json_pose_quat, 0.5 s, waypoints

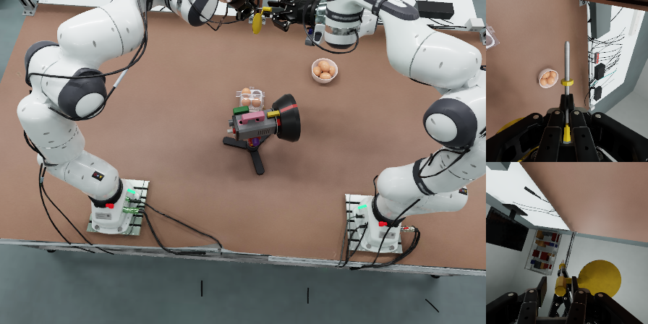R 571 -34 463, 37 88 -30, -92 31 -23, 38. L 584 17 455, 44 -45 -78, 81 -16 56, 5. Camera -302 10 1276, 36 1 -93, 6 -100 1
{"right": {"position": [0.571, -0.034, 0.463], "rotation": [0.527, -0.525, 0.613, 0.266], "gripper": 0.038}, "left": {"position": [0.584, 0.017, 0.455], "rotation": [0.331, 0.761, 0.556, 0.049], "gripper": 0.005}}

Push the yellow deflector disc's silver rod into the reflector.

{"right": {"position": [0.569, -0.035, 0.464], "rotation": [0.527, -0.527, 0.611, 0.267], "gripper": 0.000}, "left": {"gripper": 0.000}}
